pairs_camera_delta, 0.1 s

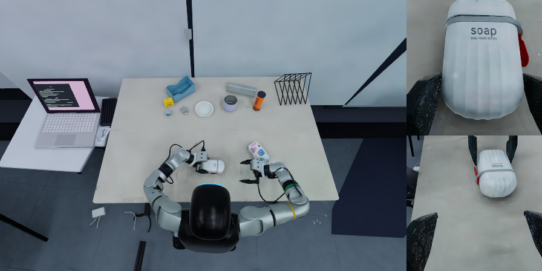R 181 171 1009, -88 13 46, 12 -87 47, 81. L 22 152 1089, 76 36 54, -6 87 -50, 67. Camera 1071, 0 -46 -89

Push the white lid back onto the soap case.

R: position x=+15 y=-2 z=-1 rotation rx=+0.0 ry=+0.3 rz=+1.4 grip=+1 | L: position x=+7 y=-2 z=+4 rotation rx=+1.0 ry=+0.4 rz=+0.3 grip=-41
